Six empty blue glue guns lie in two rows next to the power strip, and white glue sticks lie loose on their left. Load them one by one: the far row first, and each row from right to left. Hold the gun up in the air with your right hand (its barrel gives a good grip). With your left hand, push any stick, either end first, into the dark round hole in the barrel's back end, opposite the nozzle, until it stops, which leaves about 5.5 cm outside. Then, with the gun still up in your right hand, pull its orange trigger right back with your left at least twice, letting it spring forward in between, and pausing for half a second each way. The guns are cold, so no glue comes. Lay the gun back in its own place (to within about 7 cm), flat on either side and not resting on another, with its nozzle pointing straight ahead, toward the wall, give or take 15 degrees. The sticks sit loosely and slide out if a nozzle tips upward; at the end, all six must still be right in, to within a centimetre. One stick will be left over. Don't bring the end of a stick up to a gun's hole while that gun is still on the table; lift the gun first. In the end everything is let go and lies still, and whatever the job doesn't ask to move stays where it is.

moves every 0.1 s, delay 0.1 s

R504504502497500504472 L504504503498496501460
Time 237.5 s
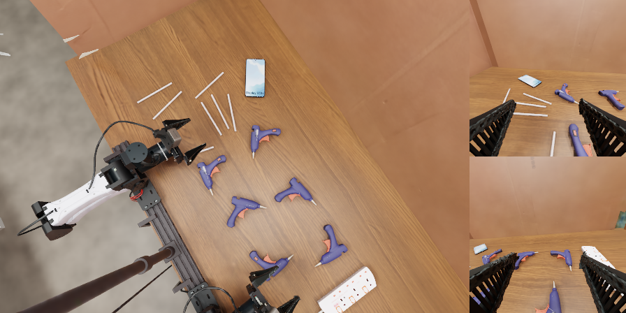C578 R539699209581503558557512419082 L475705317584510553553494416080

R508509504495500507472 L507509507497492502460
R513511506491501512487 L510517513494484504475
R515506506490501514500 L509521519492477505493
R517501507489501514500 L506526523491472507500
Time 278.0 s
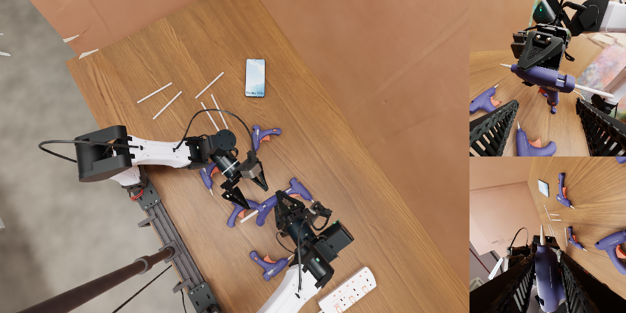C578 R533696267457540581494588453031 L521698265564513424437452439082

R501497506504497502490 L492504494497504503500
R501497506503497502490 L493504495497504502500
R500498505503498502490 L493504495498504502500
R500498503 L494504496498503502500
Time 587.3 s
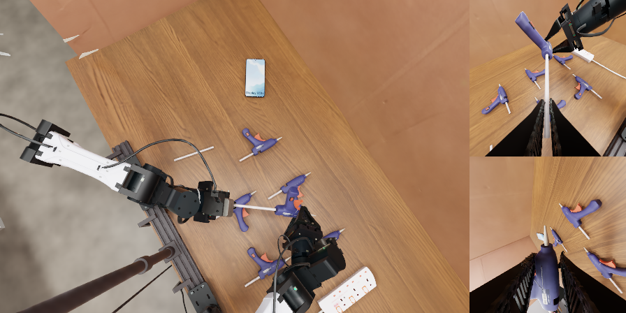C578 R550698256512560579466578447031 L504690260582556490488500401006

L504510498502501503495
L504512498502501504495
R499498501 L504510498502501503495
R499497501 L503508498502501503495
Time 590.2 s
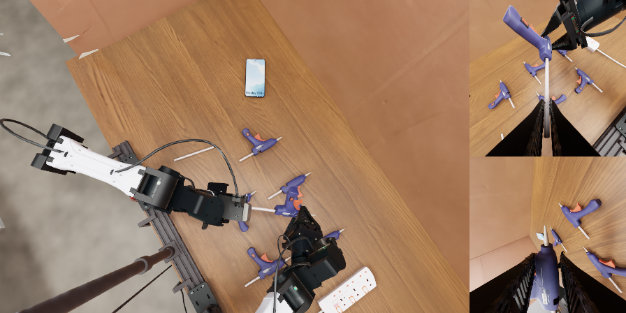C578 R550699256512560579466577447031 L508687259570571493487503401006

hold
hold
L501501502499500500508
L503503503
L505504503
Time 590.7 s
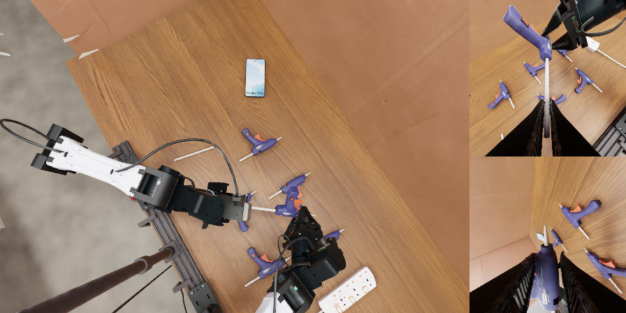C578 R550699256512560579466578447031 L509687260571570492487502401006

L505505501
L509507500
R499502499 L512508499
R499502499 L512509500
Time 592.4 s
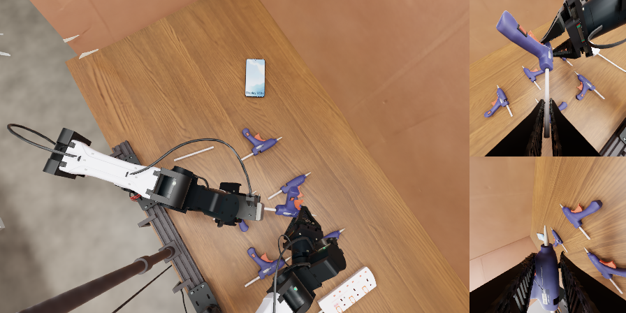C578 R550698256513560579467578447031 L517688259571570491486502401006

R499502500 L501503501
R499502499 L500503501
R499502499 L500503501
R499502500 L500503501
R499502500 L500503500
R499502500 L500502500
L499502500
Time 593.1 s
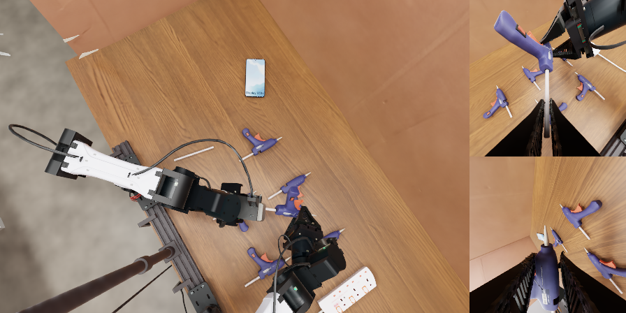C578 R550698256512560579466578447031 L517689259571570491486501401006

hold
hold
L509502499
L517503499
L519503498
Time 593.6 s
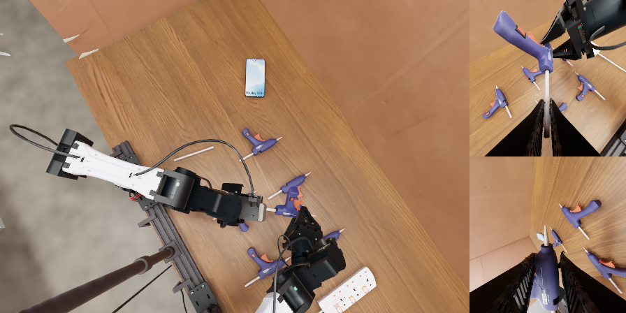C578 R550699256512560579466578447031 L519689258570571491486501401006

L517502498
L515501498
L514500498
L511500499
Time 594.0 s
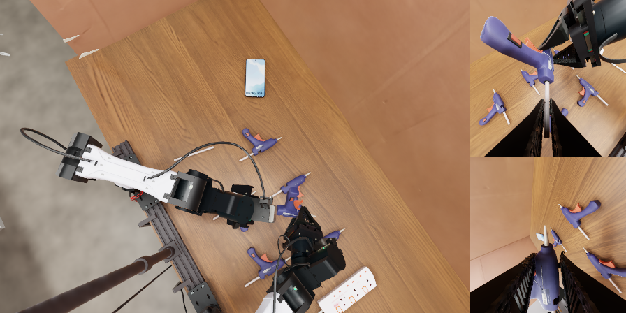C578 R550699256512560579466578447031 L524691258570571491486501401006

L507499499
L508499499
L509499499
L510499499
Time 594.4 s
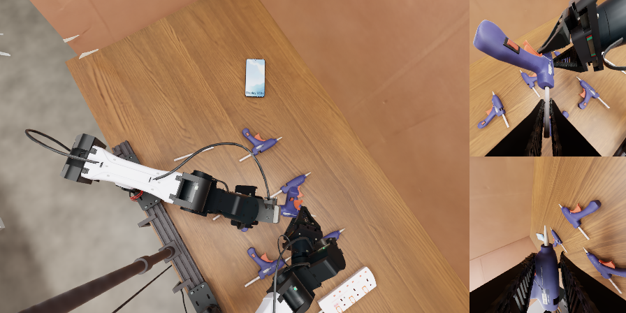C578 R550699256512560579466578447031 L527691257570571491486501401006

L509499499
L507499499
L505499500
L504499501
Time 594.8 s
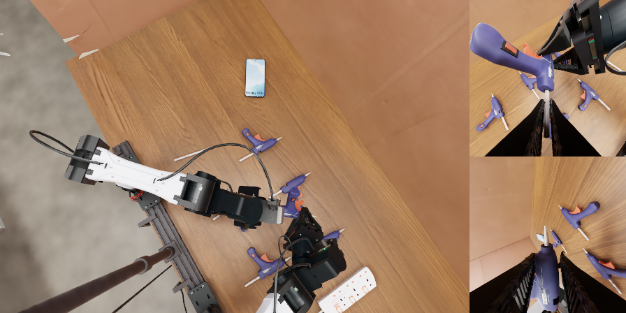C578 R551699255513560579466578447031 L528692257570571491486502401006

L504499501
L504499501
L504499501
L504498501
R499499501 L503498501
R498499501 L502498501
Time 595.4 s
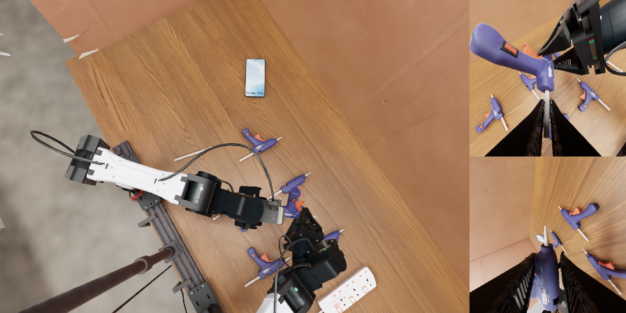C578 R551699255514560579466577447031 L528692257570571491485501401006

R497499502 L502498501
R497499502 L502498501
R498499502 L502498501
R497499502 L501499501
R497499501 L501499501
R497499501 L501499501
R497499502
R497499501
R497499501
R497499501
R497499501
R498499501 L501499501501499499530
R498499501 L501499501501499499530
R503500499 L495502500501500502516
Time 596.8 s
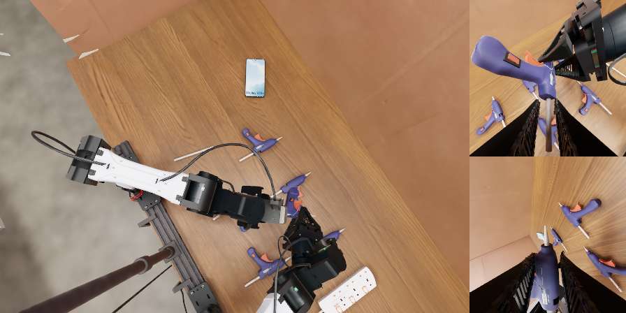C578 R548698257507558581466578448031 L531690258572569493488503401035

R511502495498505497490 L493503497500502503500
R512503495497506497490 L494503496499502502500
R512503495497506497490 L495501496
R511503495497505497490 L492491496499502501521
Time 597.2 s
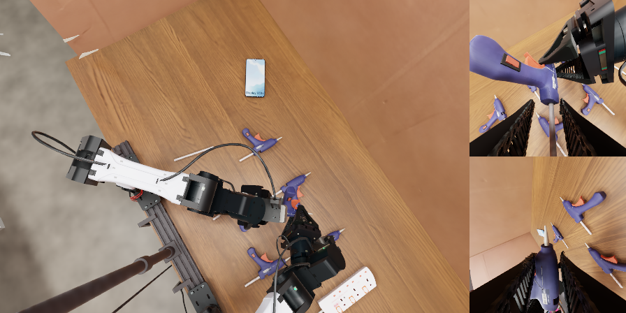C578 R548698256508558581466578447031 L530691258571570494488503401036

R508502496498504497490 L488480496499502501520
R501504499499495498490 L486473495494505496510
R494507502499487499490 L487468495489507490500
R488509504499480500490 L485478496486510488500
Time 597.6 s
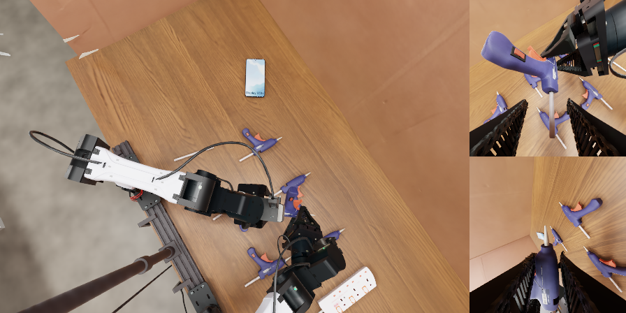C578 R549699256509561579467577445031 L527685258572568490486501401056

R487508507501475500490 L482497500487512491500
R486506509503473499490 L481514501489514493500
R485504510505471498490 L481519499489515493500
R485503510505471497490 L479517498490516492526
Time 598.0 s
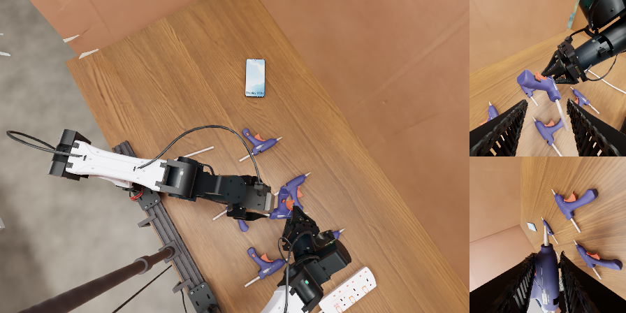C578 R545704256489564576477573436031 L524684261580555477479490403056

R485503509506471497490 L477515497491517490526
R486502509507472497490 L477514497492517489512
R488502509508474498490 L479515496493516490500
R490501509508478497490 L481514494495514494500
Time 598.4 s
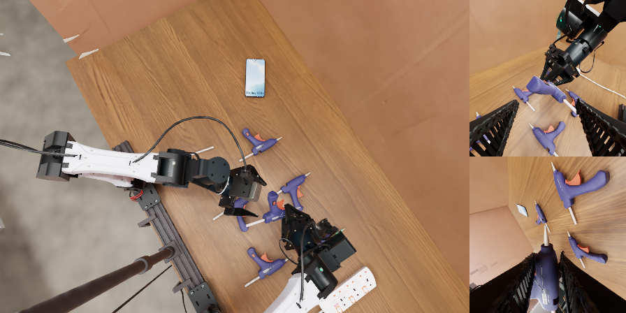C578 R540707257468564570495572431031 L520687264584540463466484407081

R491500509508481498490 L483514493496513495500
R491500508507482499490 L485511494497512493500
R491501508506483500490 L486511495497511492500
R492502508506486500490 L486511495498510495500
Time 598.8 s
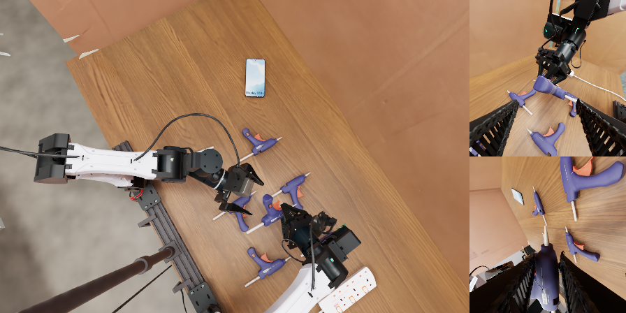C578 R539707258459564565505573432031 L519688265584532456459484410081

R491502508506486500490 L488512495498509496500
R489502508506485501490 L490510497499509494500
R491502508506488502490 L490511496499508496500
R494501508506492501490 L491514495500507500500
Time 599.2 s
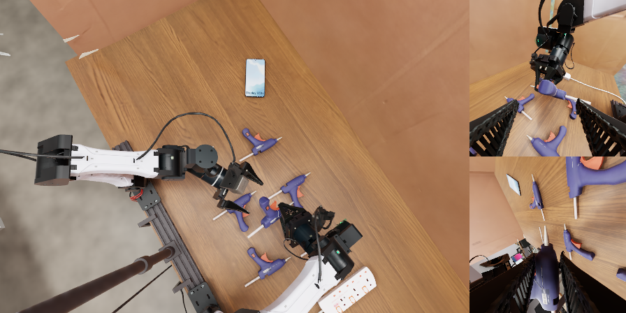C578 R537709258453564561514574434031 L518688265584524452454486412081

R495499507505495502490 L492513494500505502500
R495497507504497503490 L493512496500504501500
R495498507504497504490 L493512497500503501500
R494499506503498504490 L493512496500503502500
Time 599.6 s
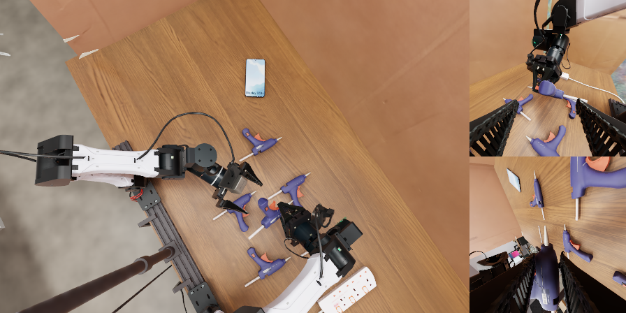C578 R537709259451563561516575436031 L516690264583524449451485414081

R495499505503498503490 L495509497501503502500
R497499503502499502490 L497504498
R499500502 L498504499
L499503500
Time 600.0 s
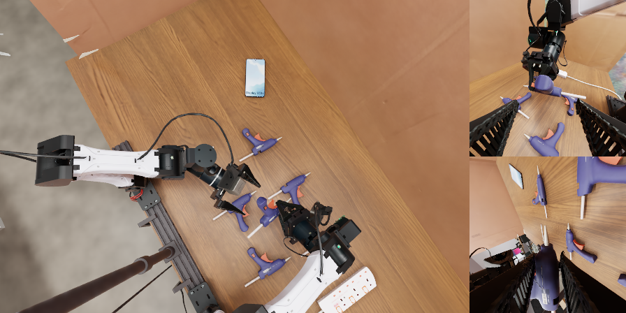C578 R536709260449560562516577438031 L516691264581525448450486415081

L500502500
hold
hold
hold
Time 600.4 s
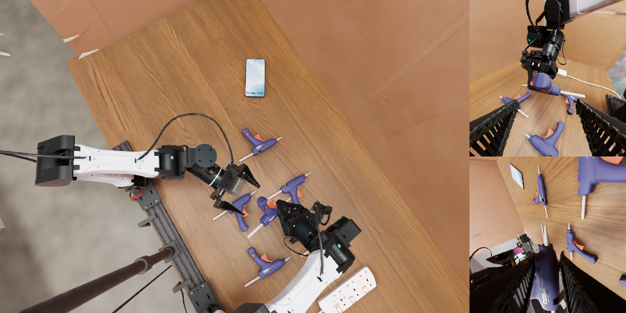C578 R536709260449560562515577438031 L515692264581526447449486415081

L508503497499499500500
L515505493
L522507490497499500500
L523503489497498499500
L522498490497497499500
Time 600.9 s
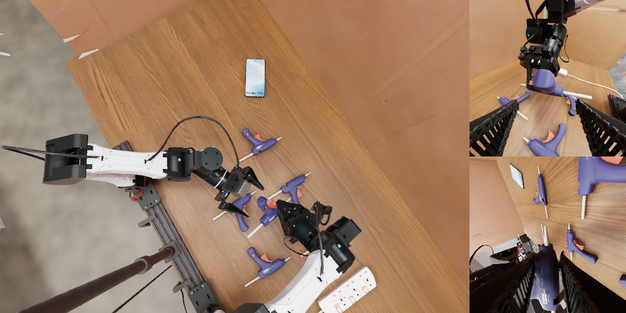C578 R536709260449560562515577438031 L520697262580526447449484415081

L520493492497497498500
L518487495498497496500
L517485496498497496500
L516485495498497496500
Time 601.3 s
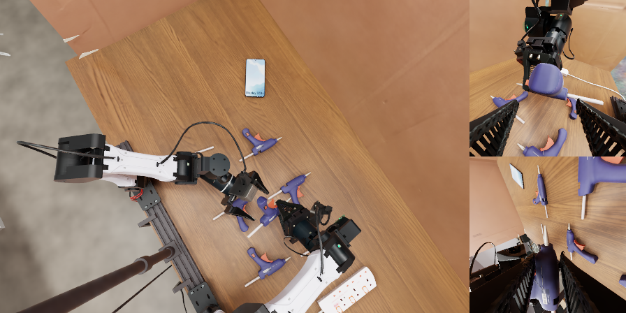C578 R536709260449560562516577438031 L523700260580527447450482415081

L517485495498498496500
L517485495498498496500
L517485495499498496500
L515485494499498496500
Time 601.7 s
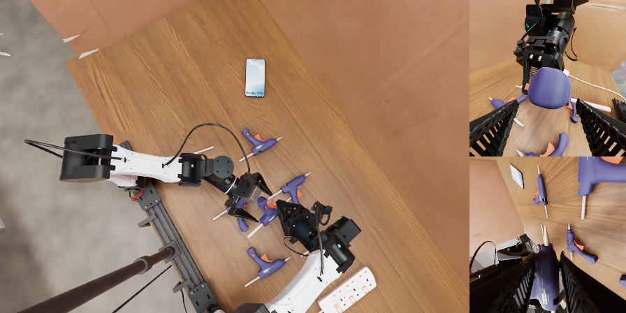C578 R536709260449560562516577438031 L526701258581527447451481415081

L513484496499498496500
L511484498499498496500
L510483498499498495500
L509483498499498495500
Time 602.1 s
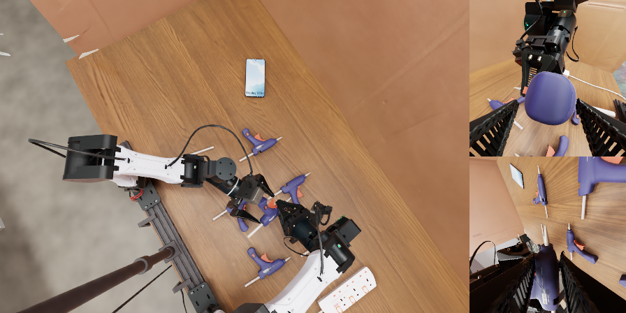C578 R536709260449560562516577438031 L527701258581527447451481415081

L509484498498498496500
L508485498498498496500
L507487499499499497460
L504492499500499498460
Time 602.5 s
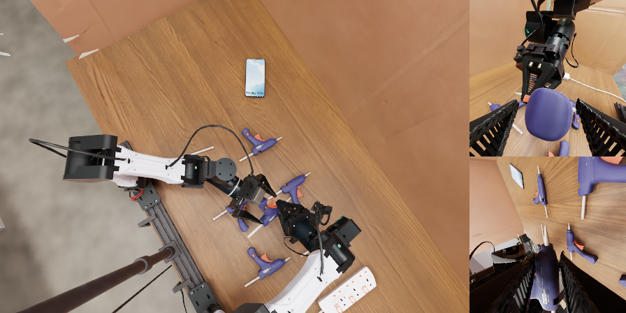C578 R536709260449560562516577438031 L529697258582524448451482415061

L502497499500499499460
L501498499500500500474
L502498503500499499485
L502498503500499499486
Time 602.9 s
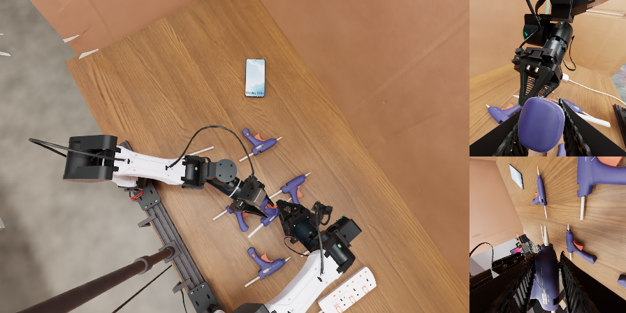C578 R537709260450561561516577438031 L529697256582523447451481415032

L501498502500499499486
L501498501501500499486
L501498501
L501498501
L501498501
L501498500
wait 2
L501498501500500499540
L501498501500500499540
L499502500500500500526
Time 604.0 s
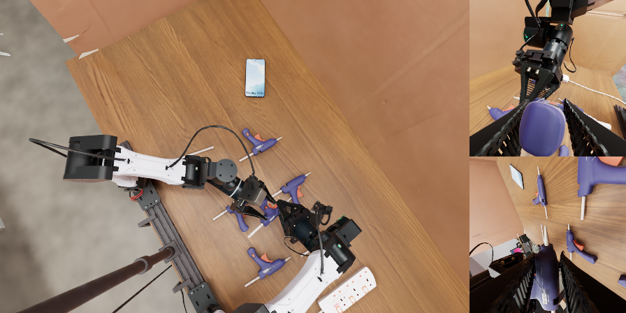C578 R536708260449560562516577438031 L530695257583521448450483415070

L496508500
L496508500499500503500
L496508499499500503500
L496508499499500503500
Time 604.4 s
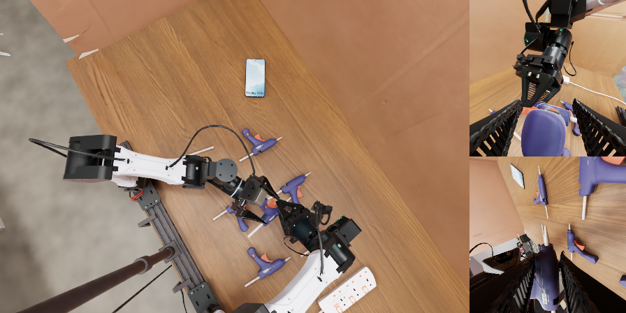C578 R536708260449560562516577438031 L530695257583521448450483415072

L496508499499500503500
L496508499
L497506499
L498504499
L499502499
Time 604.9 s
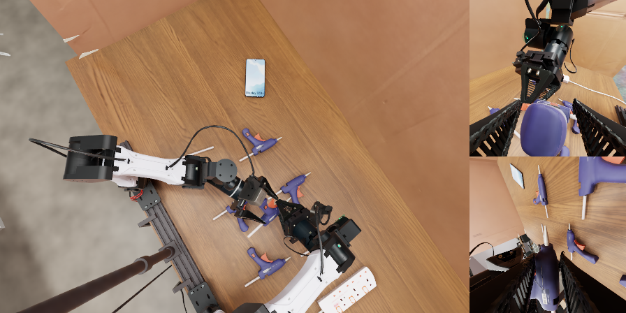C578 R536708260449560562515577438031 L529696257582522448451482415072

L499501500500500501460
L499501500500500500460
L499500500500501500466
L500499501500500499484
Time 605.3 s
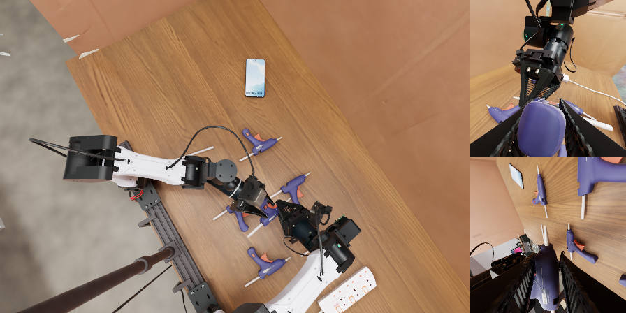C578 R536709260449560562515577438031 L529697256582523447451481415032

L500499501501500499487
L500500501501500499487
L500499501501500499487
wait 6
L500499501501500500540
L500499501501500500540
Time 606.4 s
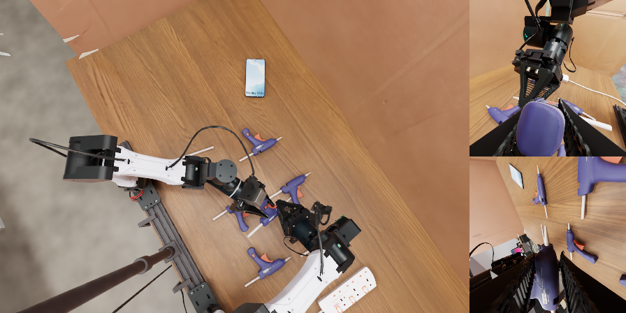C578 R536709260449560562516577438031 L529697257582523448451482415058

L500499500500500500526
hold
hold
hold
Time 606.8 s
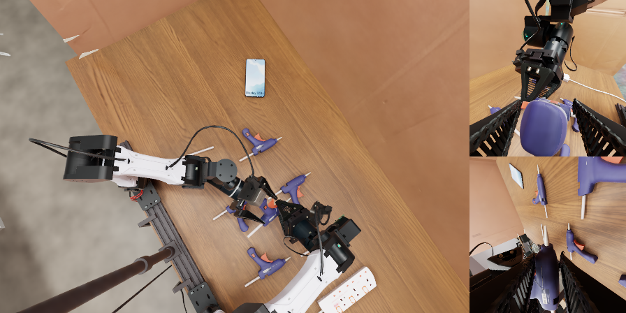C578 R536709260449560562516577438031 L529697257582523448450483415072

hold
hold
L490496506
L480493512
L471489519499499499500
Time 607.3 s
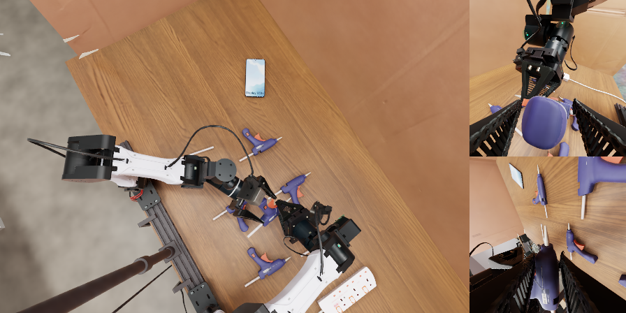C578 R536709260449560562516577438031 L525696260583524450453482413072

L466488519499499499500
L466490517500500500500
L468493519501496501500
L469496523502491502500
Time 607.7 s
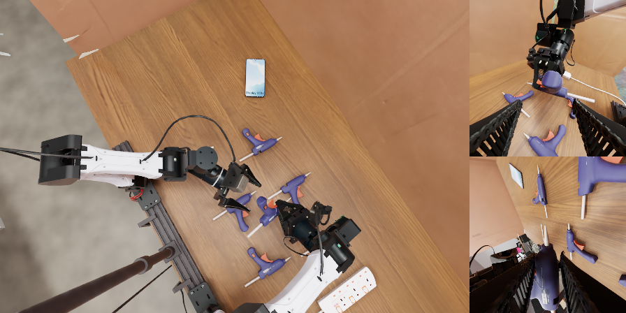C578 R536709260449560562516577438031 L514693268585526455459480411072

L474498521502490501500
L478501528503487502518
L480506534503484504518
L484508531503485504509
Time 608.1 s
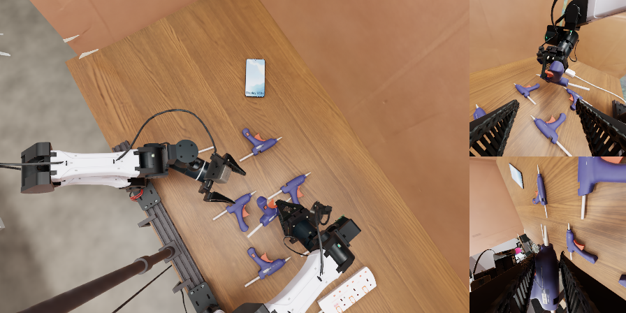C578 R536709260449560562516577438031 L505693277590530468473480406089

R493503504498500498490 L485507532503485503500
R486507509496501495490 L483510535503484504500
R482508509494501495490 L484510531503485504500
R474506512491501492490 L484508532503485503500
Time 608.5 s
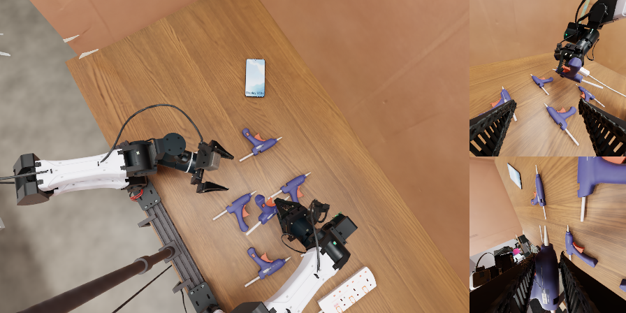C578 R533712262450563560518575436031 L499695286593534483489481402089

R472507515489502487490 L482509534503484504500
R474508513489503488490 L484510531503486504500
R474511512486504488490 L484509531504486504500
R476515513485506486490 L482509533504485505500
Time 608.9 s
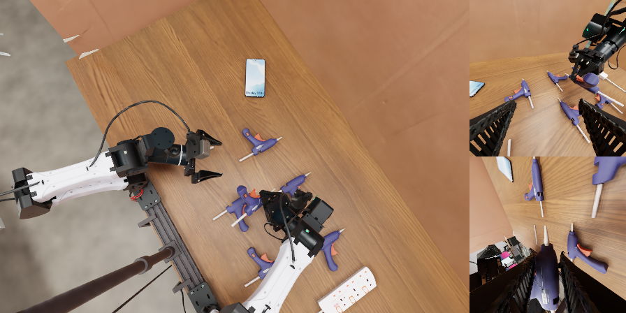C578 R524715268457573553528567431031 L493696296593536499506483402089

R479514513487505486490 L483510530503486505500
R478513513487506485490 L483508531503486505500
R480513514487507483490 L481510534503485505500
R482511513489506483490 L483508530503487505500
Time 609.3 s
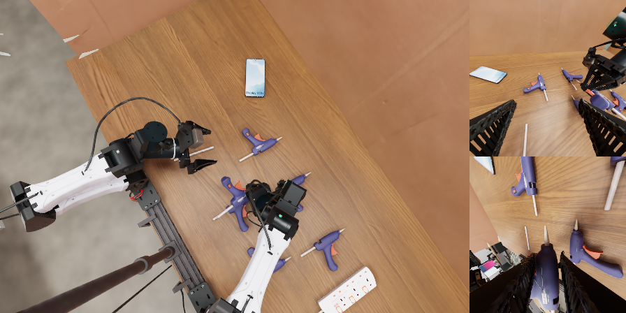C578 R513721274467584542536553423031 L486699306589542516525485404089

R482512515489506482490 L482508530504487505500
R484513518488507481490 L481509532504486506500
R487512519490506482490 L482508530504487505500
R487515522489506482490 L481509531503486505500
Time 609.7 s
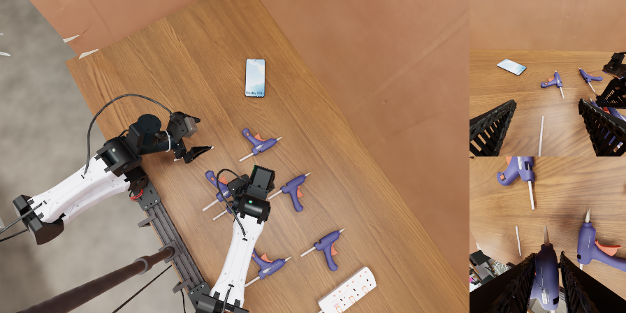C578 R502724279479592532543538418031 L480701317583545533541489410089

R486518522488507481490 L479510533503485506500
R488516522491506482490 L482510529502487506500
R490521521491506481490 L481512529502487507500
R493526519491506480490 L480514532501486507500
